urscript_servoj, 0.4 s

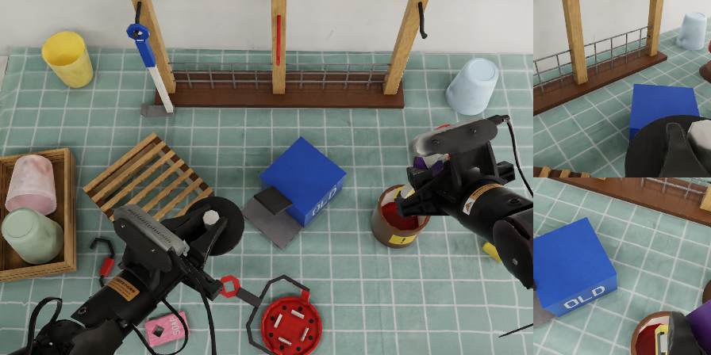R joints 20 64 -53 -1 39 -1, 303 -192 214, 65 21 -73, 34 -94 3, 30. L joints -51 56 -21 -43 -21 35, 237 86 197, 76 -59 -28, -61 -79 2, 21. Camera -4 -1 862, 41 2 -91, 2 -100 -2
servoj([0.3455, 1.1215, -0.9291, -0.0167, 0.6854, -0.0178]) # right
rq_move(179) # right
servoj([-0.8911, 0.9802, -0.3691, -0.7477, -0.3591, 0.6195]) # left
rq_move(201) # left

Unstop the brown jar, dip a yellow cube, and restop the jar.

servoj([0.3533, 1.1219, -0.9196, -0.0294, 0.6740, -0.0073]) # right
rq_move(197) # right
servoj([-0.6926, 0.6894, -0.2725, -0.8457, -0.1451, 0.7980]) # left
rq_move(233) # left
